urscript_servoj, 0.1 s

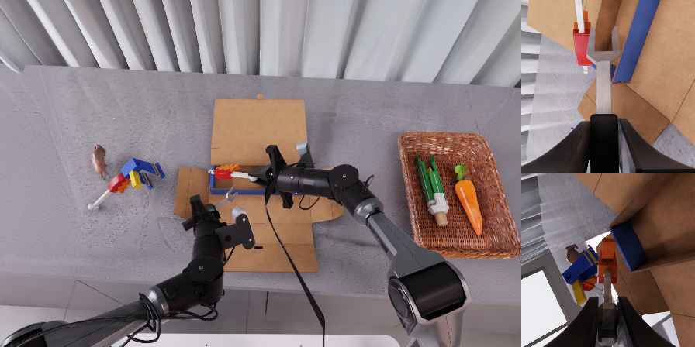R joints 21 109 -78 77 43 9, 408 7 114, 33 83 -45, -46 -27 -85, 11. L joints -56 86 -57 61 56 -22, 313 104 115, 81 12 -57, -52 -29 -80, 18. Camera -3 -10 854, 49 0 -87, 1 -100 0
servoj([0.3579, 1.9056, -1.3552, 1.3419, 0.7490, 0.1509]) # right
rq_move(226) # right
servoj([-0.9798, 1.5035, -0.9926, 1.0671, 0.9859, -0.3762]) # left
rq_move(210) # left

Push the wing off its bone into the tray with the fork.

rq_move(255) # right
servoj([-0.9849, 1.4847, -0.9875, 1.1171, 1.0510, -0.3872]) # left
rq_move(255) # left
